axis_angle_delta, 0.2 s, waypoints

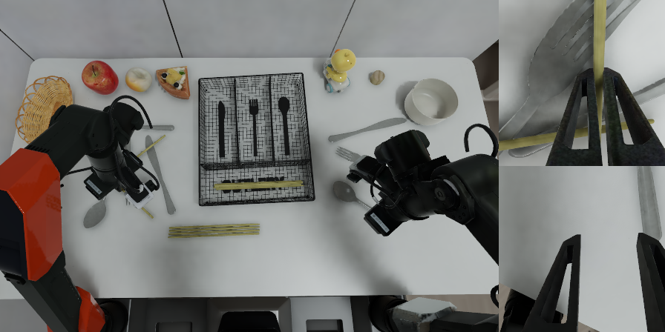R 220 -266 97, 0 0 -100, 63 -78 0, 26. L 296 289 18, -16 20 -97, -72 64 26, 4. Camera 147 1 699, 27 -1 -96, -2 -100 1

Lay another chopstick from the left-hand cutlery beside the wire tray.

right position: 0.0 0.0 0.0
left position: 0.1 0.0 0.6; gripper: 0.0
